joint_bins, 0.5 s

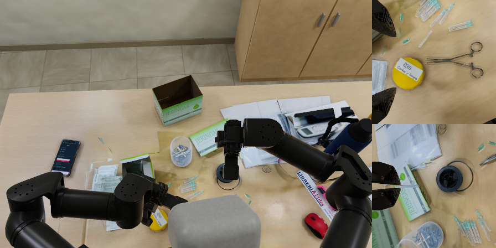R joints -74 -36 75 -100 36 -28 85, 500 -87 164, 35 0 -94, 1 100 1, 5. L joints -73 57 -101 -145 -7 68 -65, 277 154 65, -3 -7 -100, -92 39 0, 92. Camera 2 36 1196, 49 2 -87, 2 -100 -1

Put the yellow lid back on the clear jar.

125 159 132 143 134 142 134 0 134 116 114 120 117 162 136 254
